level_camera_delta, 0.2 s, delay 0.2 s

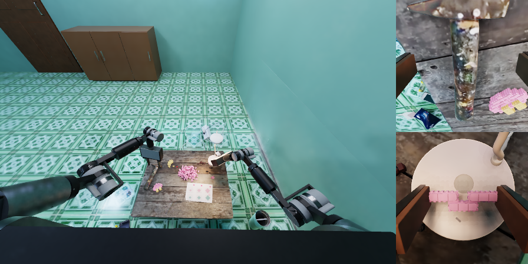R 139 887 550, -26 85 45, 87 0 49, 49. L -313 871 496, -5 97 -22, 98 0 -22, 74. Base. Camera 940, 0 73 69, 100 0 0

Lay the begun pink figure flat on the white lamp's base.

R499512500500500500513 L500500500500500500501 B500500500
